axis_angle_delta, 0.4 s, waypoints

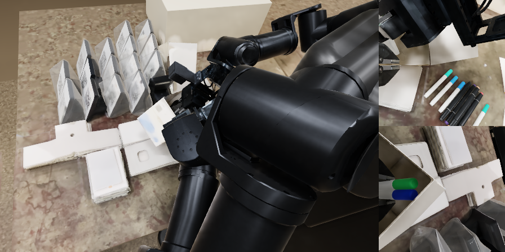R 315 81 170, 32 48 -82, 78 -63 -7, 24. L 239 79 191, 31 -47 -83, -93 4 -37, 3. Camera -13 407 820, 34 -44 -83, -64 -76 14

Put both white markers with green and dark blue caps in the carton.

right position: 1.0 1.7 -3.1; rotation: -0.73 0.51 0.45 0.2; gripper: 3.7
left position: 0.0 0.0 0.0; rotation: -0.50 0.06 0.86 0.1; gripper: 0.0
